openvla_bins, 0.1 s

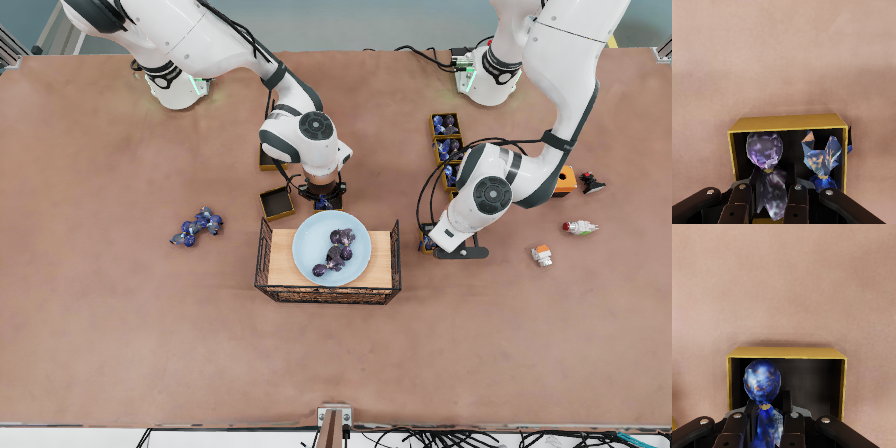R -36 -69 1005, 2 36 93, 100 -6 0, 23. L 299 30 958, 2 24 97, -100 2 2, 24. Camera 934, -2 -35 -94

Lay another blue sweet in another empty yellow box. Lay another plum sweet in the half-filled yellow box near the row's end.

128 126 124 128 128 128 66 129 128 126 127 125 124 68
